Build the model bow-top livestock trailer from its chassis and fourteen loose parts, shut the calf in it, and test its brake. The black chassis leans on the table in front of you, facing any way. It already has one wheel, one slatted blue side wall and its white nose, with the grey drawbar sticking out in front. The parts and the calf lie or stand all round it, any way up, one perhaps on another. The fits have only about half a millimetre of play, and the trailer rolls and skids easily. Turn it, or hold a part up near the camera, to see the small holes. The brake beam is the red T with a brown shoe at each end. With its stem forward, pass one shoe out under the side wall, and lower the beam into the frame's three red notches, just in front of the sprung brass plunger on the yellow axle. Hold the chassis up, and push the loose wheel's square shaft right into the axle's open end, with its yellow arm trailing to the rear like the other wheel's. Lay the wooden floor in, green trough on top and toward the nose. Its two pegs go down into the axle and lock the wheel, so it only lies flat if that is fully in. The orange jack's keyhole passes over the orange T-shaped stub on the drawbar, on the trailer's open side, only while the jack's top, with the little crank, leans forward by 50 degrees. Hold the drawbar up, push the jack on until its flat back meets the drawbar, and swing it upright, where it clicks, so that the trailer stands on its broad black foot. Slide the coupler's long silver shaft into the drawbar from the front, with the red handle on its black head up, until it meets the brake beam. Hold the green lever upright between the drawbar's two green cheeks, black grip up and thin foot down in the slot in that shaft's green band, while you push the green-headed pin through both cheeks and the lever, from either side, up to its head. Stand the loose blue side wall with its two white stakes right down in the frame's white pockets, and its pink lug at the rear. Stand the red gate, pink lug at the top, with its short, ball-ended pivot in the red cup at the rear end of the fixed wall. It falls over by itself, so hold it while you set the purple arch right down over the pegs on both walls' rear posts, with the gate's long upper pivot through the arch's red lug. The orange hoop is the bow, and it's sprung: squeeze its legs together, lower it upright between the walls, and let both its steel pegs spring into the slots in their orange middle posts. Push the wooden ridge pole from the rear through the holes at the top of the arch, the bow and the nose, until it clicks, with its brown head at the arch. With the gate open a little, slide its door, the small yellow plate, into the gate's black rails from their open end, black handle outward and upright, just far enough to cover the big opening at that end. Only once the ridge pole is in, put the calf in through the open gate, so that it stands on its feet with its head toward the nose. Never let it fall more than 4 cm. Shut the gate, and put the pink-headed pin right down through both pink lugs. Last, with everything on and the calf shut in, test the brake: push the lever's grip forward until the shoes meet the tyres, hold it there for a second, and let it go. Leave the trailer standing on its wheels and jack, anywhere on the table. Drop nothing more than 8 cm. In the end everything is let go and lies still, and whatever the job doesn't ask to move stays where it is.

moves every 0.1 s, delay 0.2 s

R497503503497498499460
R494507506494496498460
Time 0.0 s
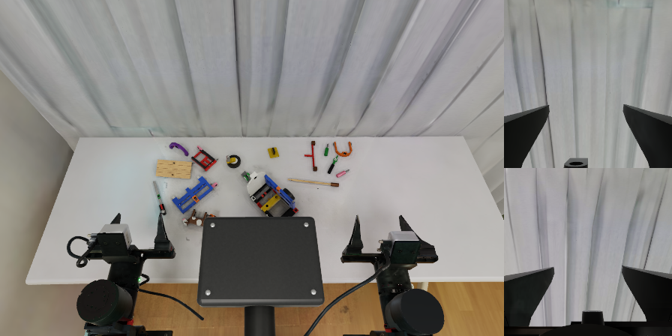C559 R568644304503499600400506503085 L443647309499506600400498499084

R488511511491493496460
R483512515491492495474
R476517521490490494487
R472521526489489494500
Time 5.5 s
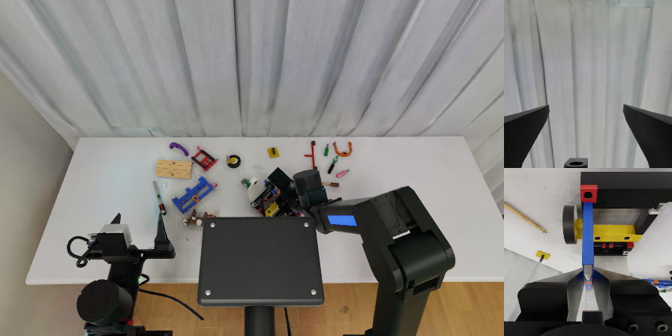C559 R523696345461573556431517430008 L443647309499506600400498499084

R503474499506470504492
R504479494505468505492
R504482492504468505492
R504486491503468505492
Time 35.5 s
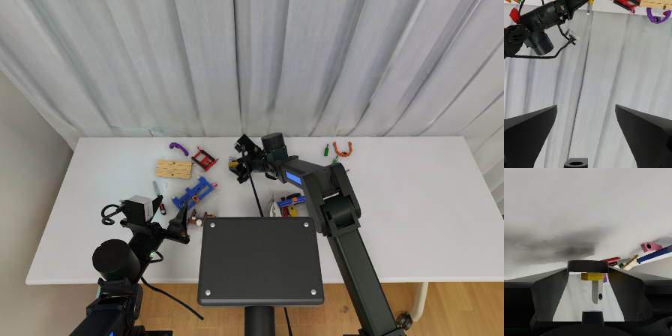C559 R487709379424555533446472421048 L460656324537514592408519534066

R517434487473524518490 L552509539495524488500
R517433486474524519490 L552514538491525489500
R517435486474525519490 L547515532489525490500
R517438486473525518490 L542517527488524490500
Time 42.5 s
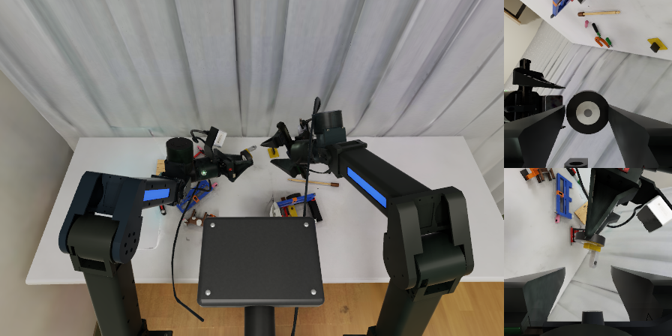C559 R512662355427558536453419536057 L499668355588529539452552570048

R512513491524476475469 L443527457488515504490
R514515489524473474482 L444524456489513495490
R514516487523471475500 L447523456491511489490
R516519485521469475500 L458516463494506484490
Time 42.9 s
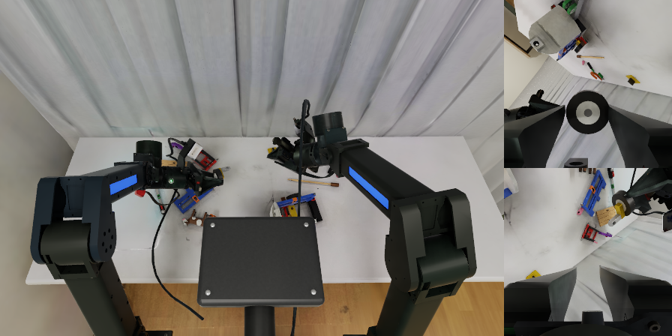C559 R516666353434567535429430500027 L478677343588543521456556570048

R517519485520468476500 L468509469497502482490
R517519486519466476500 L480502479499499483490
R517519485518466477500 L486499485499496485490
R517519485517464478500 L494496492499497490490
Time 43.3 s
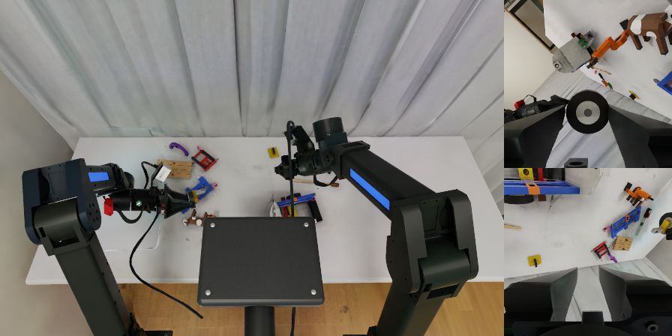C559 R521672350443576531421459455026 L461684331595528514470566569048

R517519485515463479500 L499496496498498494490
R515517485514462480500 L501496498498499497490
R515518485512462480500 L501497498496499497490
R513516486510461482500 L501497498496499497490
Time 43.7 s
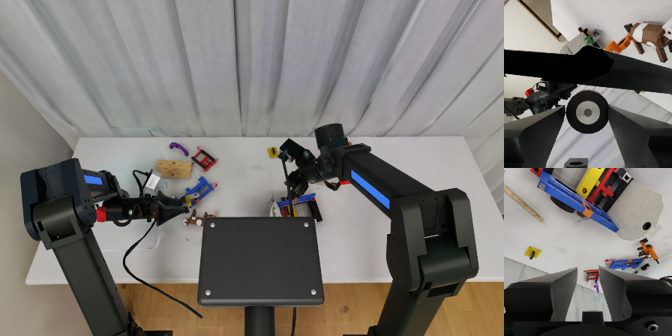C559 R528679346452584526443493418026 L458684328597520516475567570048

R512515486509461483500 L501497498496499497490
R509510489507466486500 L501498498497499498490
R506507491505470489500
R503504492502476492500
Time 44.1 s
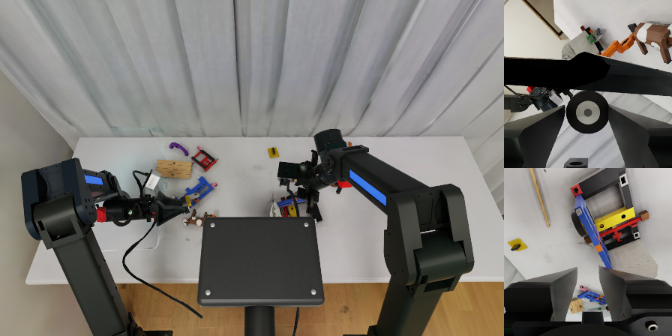C559 R532684343462591518487514402026 L459683328597518516476568569048

R501503492501481494500
R500502493500486496500
R499501494499489498500
R498500495499494499500
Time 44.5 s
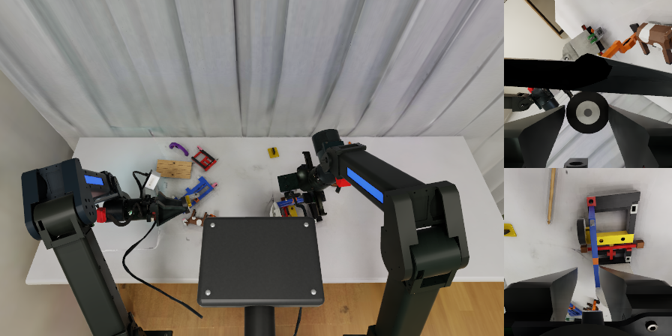C559 R534686342468594514517520404026 L459683328597518516476569568048

R498499495498497500500
R498499495
R498499495
R498500495
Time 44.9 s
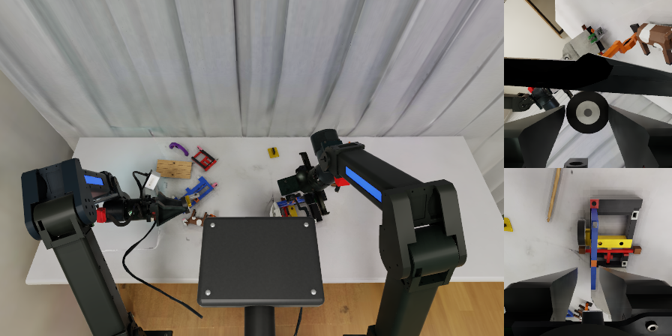C559 R534686341469594513524521405026 L459683328597518516476569568048

R497500495
R497499496
R498499497
R498499498
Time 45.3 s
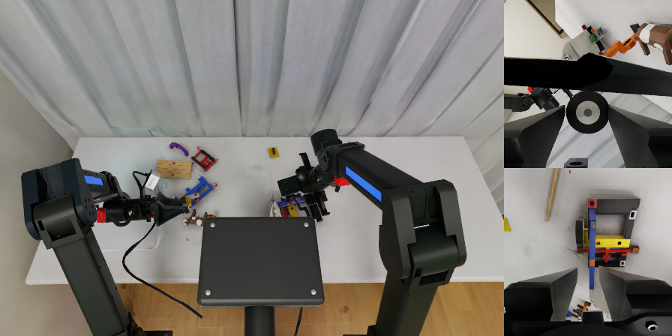C559 R534686341469595512525520405026 L459683328597518516476570568048

hold
hold
hold
R498507501
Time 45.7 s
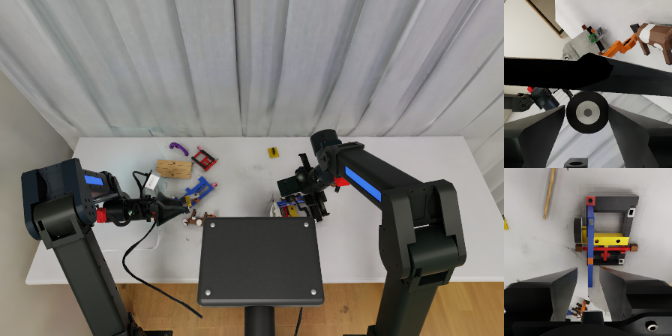C559 R534686340469594511525519405026 L459683328597518516476570568048

R497514501
R498513501
R498511502
R498511503
R498513502
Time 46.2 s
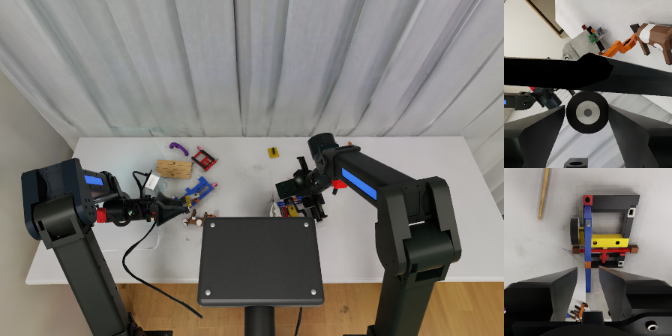C559 R533690340469594510525518405026 L459683328597518516476570568048

R499509501
R498507502
R498507502
R498508501
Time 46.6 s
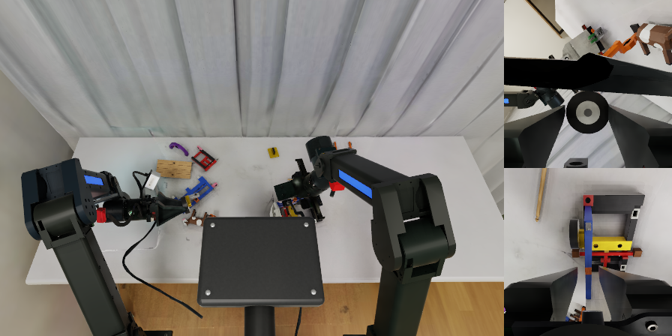C559 R532693340468594510525518405026 L459683328597518516476570568048

R499508501
R499508502
R499506501501500500473
R500503501501500500473
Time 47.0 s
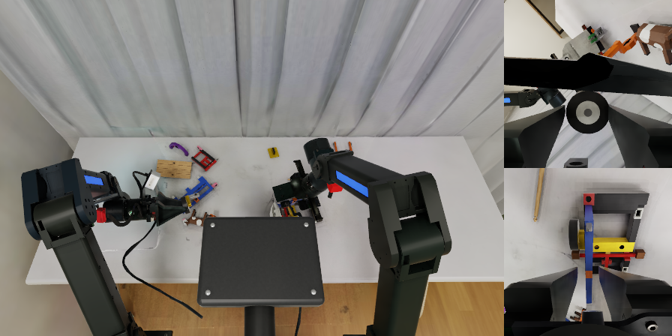C559 R531696341468594510525518405026 L459683328597518516476570568048

R500501501501500500487
R500501501501500500492
R500501501501500500492
R500501501500500500492
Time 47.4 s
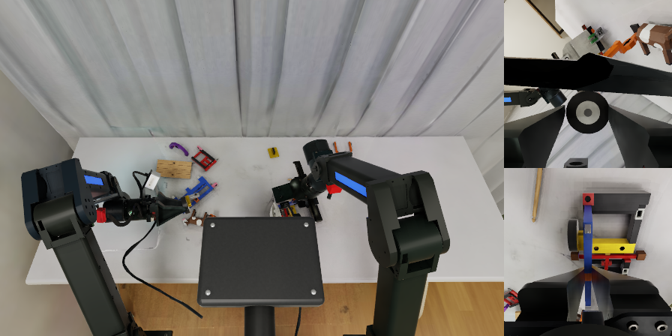C559 R531696341468594510525519405008 L459683328597518516476570568048

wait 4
R500494501
R500488501
R500485501500504500492
R498481502500508501492
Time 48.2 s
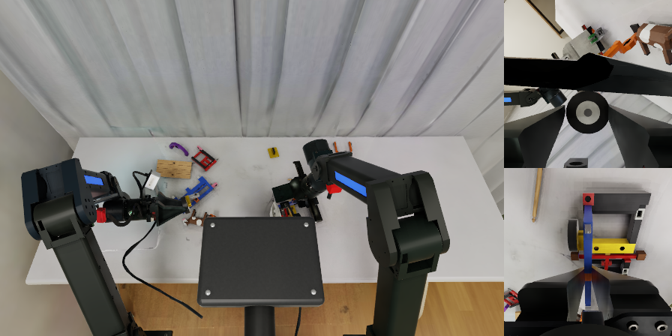C559 R531696341469594510525518405008 L459683328597518516476570568048

R495481505500515502492
R493483508499521503492
R493483510498526503492
R493482512498528503492
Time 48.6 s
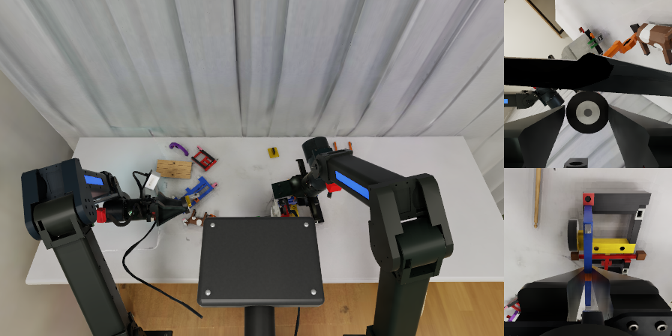C559 R532694341472595512513516402008 L459683328597518516476570568048

R492479514499529503492
R492478514499529504492
R491478515499529504492
R492478516499529504492
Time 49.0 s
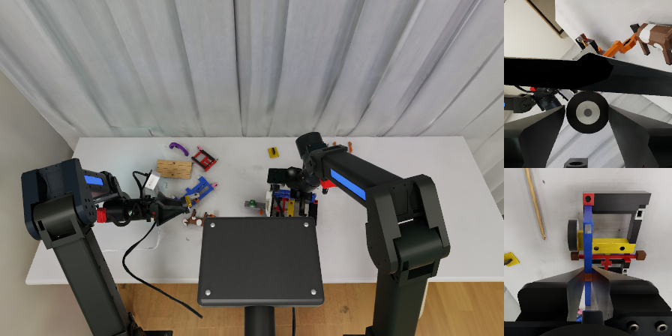C559 R530691344477596516480512403008 L459683328597518516476570568048

R492478516499529504492
R492479515499529504492
R493480514499529504492
R493480515500529504492
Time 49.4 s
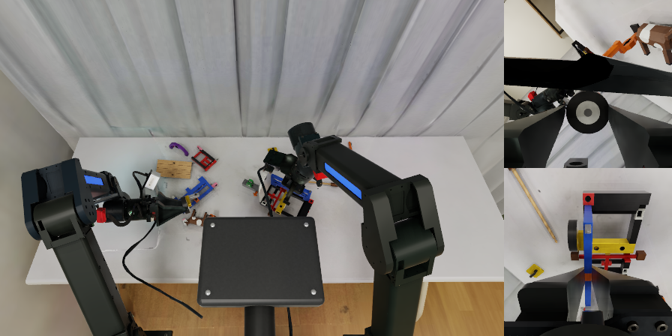C559 R528685348482596520447508415008 L459683328597518516476570568048

R494481514500528505492 L505496501499500502490
R494481514501528505492 L510492502499501505490
R495483512502524504492 L520491505500501506490
R496484511502521503492 L527494506499501507490
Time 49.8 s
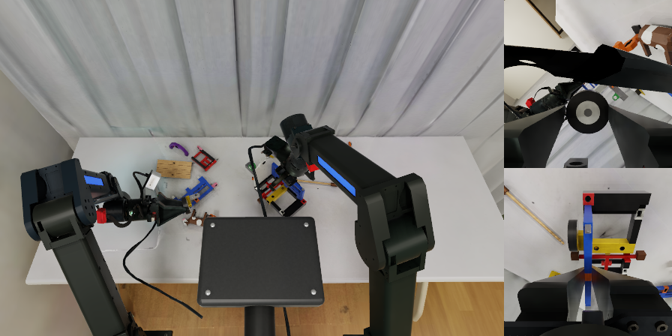C559 R526682351487597522421504438008 L460682328597519516475570567048

R498486509502516503492 L541501510500500506490
R499487509503513502492 L550505514501498504490
R499488509504509502492 L554513517502497500490
R498488509504507501492 L554517521502497497490
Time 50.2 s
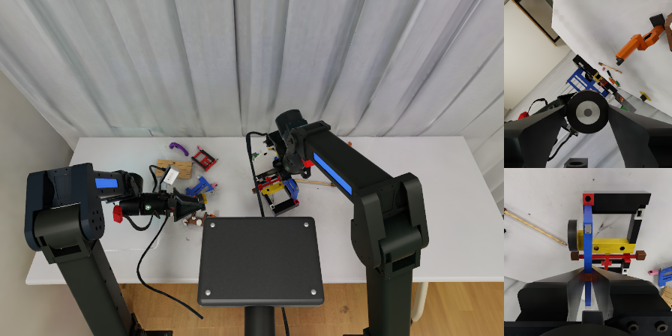C559 R526680352491597522409501459008 L473681329595526514471569566048

R498488509504504501492 L541518520503498494490
R498488508505502501492 L530519516503498493490
R499489508505501501492 L520511513503498495490
R499489508505501501492 L519501511504499497490
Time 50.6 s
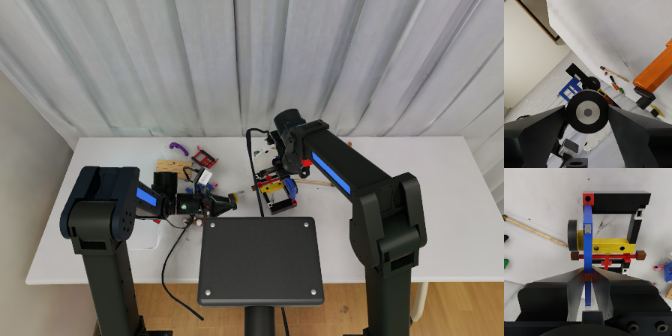C559 R525680352492597522406500465008 L491689333596522515474571566048

R499488509505501501492 L514496511504499499490
R499489508504501501492 L511498509504499500490
R499492506503501501492 L506500507503499500490
R500496503 L503500505503499500490
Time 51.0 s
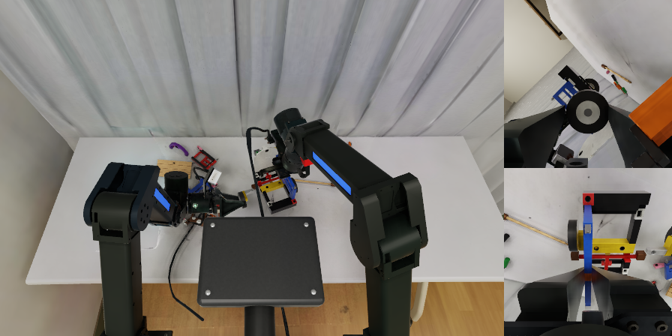C559 R525679353492597524406500466008 L497691336597518515477571566048

L501499504503499501490
L501499503503499501490
L501499503503499501490
L501498504505499500490
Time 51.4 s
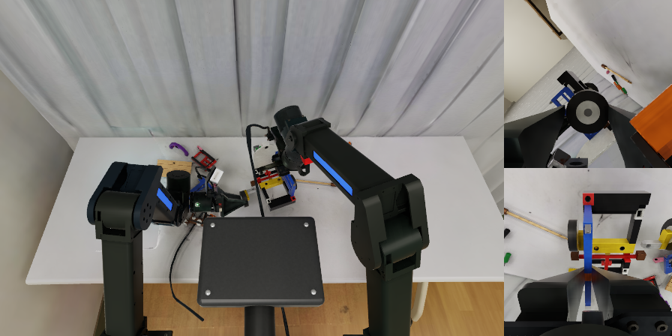C559 R525677354491596526406500466008 L498691336597518514477572565048

L501498503504499500490
L501499502
hold
hold
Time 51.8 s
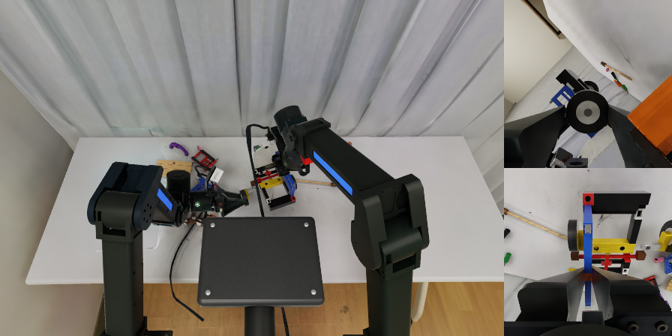C559 R525677354491596526406500466008 L498691337597518516476570568048

hold
hold
L501501500
L502501500501500501490
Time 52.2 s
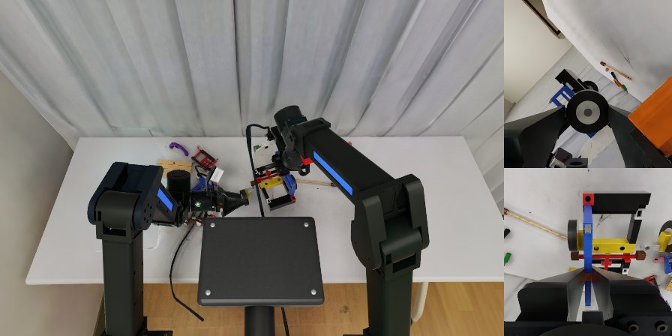C559 R525677354491596526406500466008 L498691337597518516476569568048

L503501500
L503502501502501501490
L503501501
L503502500
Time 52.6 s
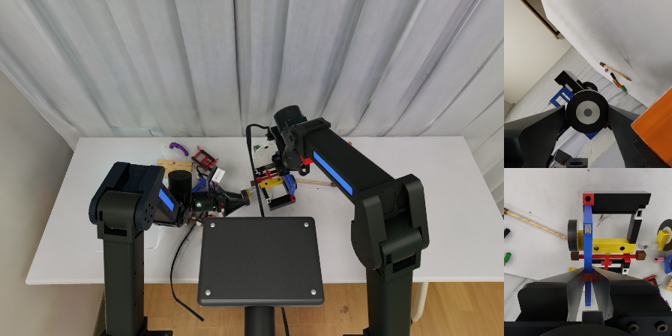C559 R525677354491596526406500466008 L499691337597519516475569568048

L502502499
hold
L503500501
L506500502
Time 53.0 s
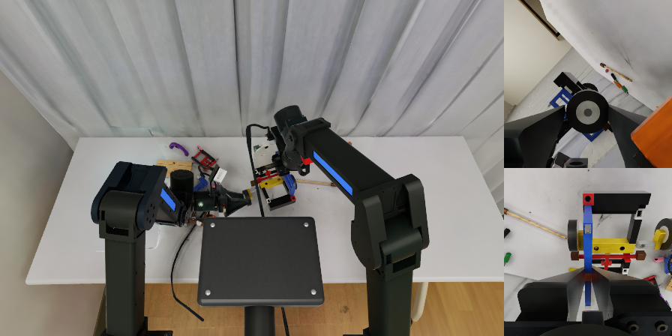C559 R525677354491596526406500466008 L500691337597519516475568569048

L506500502
L506500502
L506501503
L506501502
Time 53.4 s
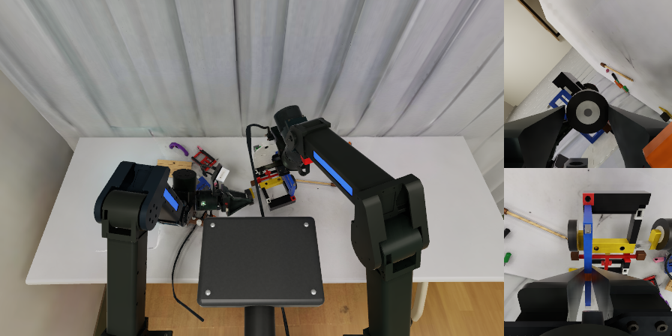C559 R525677354491596526406501466008 L502691338597519516476568569048

L503501501
hold
hold
hold
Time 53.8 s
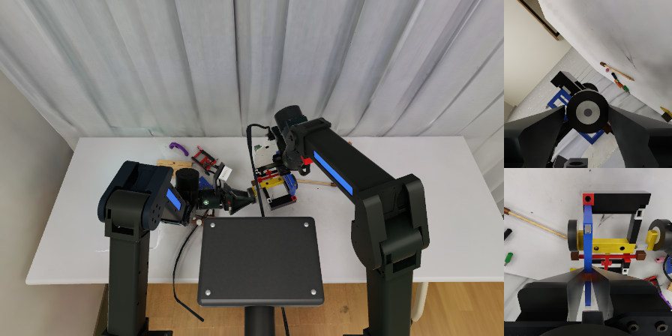C559 R525677354492596526406501467008 L503691339597519516475567570048

L504500500
L507500501498500500490
L509500502
L508500502498501500490
L507500502
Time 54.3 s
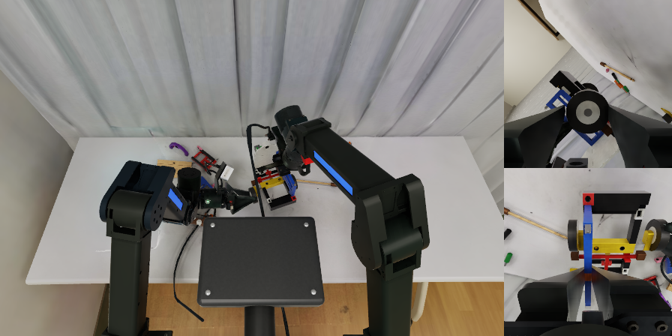C559 R525677354491596526406501467008 L505691339597519516475568569048

L506500502498500500490
L507500502497500499490
L506500502
L503500501
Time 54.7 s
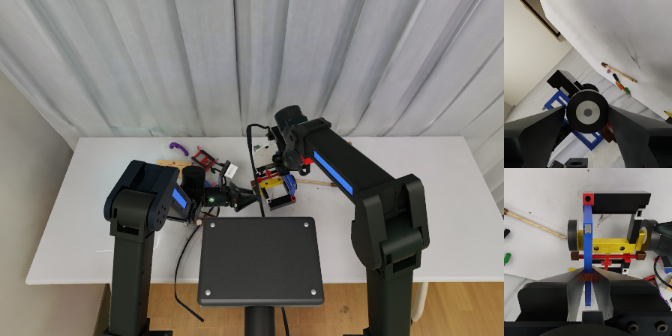C559 R525677354491596526406500466008 L507691340597519515476570568048

hold
hold
hold
hold
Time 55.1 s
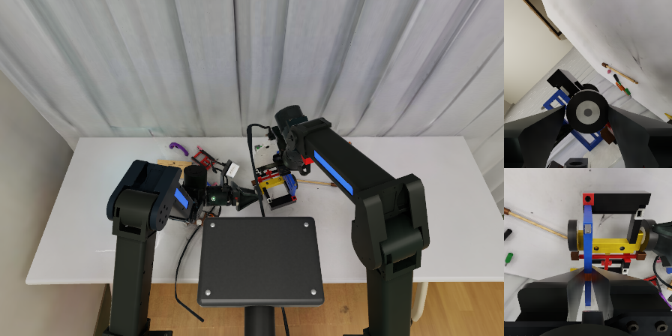C559 R526677354492596526406501467008 L508691341597519514477571566048

L501500500500500500516
L501500500500500500516
L501500500500500500513
hold
R503500501
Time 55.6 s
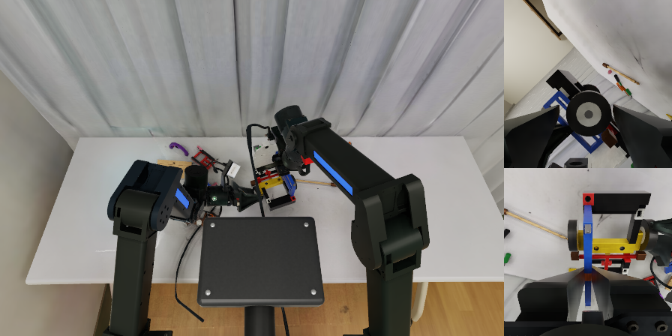C559 R525677354490596526406500466008 L509691341597519514477571567061

R503500501
R503500501
R502500501
hold
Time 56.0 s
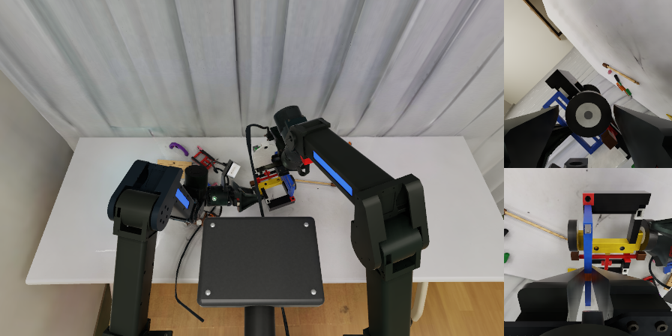C559 R525677354491596526406500466008 L509691341597519514477571567062

L492499500
L486498499
L480492497500497502500
L479485496501495503500
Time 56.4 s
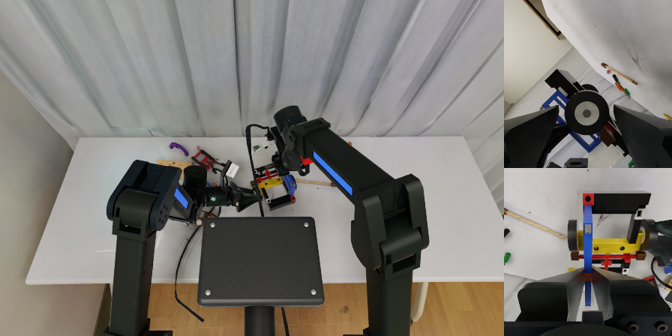C559 R525677354491596526406500466008 L507692341597519515476572566062

R500500499500496499492 L470476496501486507500
R500501499500492499492 L461472495500477511500
R499502497500487500492 L450468495500473513500
R498503495499484500492 L442468494499472514500
